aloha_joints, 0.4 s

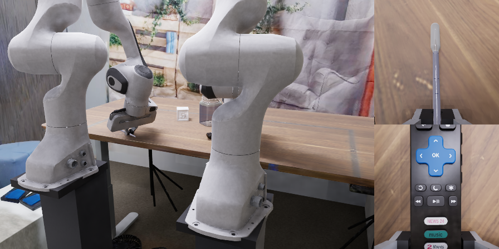R joints 14 33 1 -131 -1 164 -64, 498 -113 15, 0 0 -100, 82 57 1, 41. L joints 25 24 -19 -151 106 151 -115, 358 282 13, 18 39 -90, 91 -42 0, 6. Camera -679 -429 417, 88 39 -29, 40 -92 0
[0.441, 0.417, -0.328, -2.628, 1.844, 2.628, -2.013, 0.08, 0.250, 0.576, 0.016, -2.285, -0.016, 2.862, -1.119, 0.52]

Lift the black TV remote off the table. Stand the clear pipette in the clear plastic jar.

[0.447, 0.264, -0.348, -2.694, 1.637, 2.677, -1.845, 0.00, 0.236, 0.471, 0.023, -2.322, -0.018, 2.795, -1.124, 0.00]
